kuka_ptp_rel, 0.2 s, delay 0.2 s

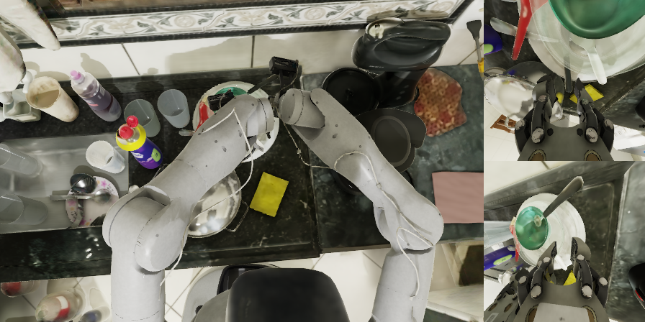R joints 18 -78 -6 -58 32 43 52, 609 -8 135, 39 28 -88, 2 -95 -30, 27. L joints 133 93 -123 -68 -84 50 -55, 494 94 121, 5 16 -99, 33 -93 -14, 33. Camera 221 54 1073, 23 1 -97, 5 -100 0

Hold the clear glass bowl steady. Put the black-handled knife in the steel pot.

R: PTP_REL {A1 -1.18, A2 -1.23, A3 -0.23, A4 2.13, A5 -0.21, A6 -1.13, A7 -0.54}
R: GRIP(26.0)
L: PTP_REL {A1 -0.32, A2 3.00, A3 4.56, A4 -0.17, A5 -6.05, A6 -3.40, A7 2.15}
L: GRIP(31.8)
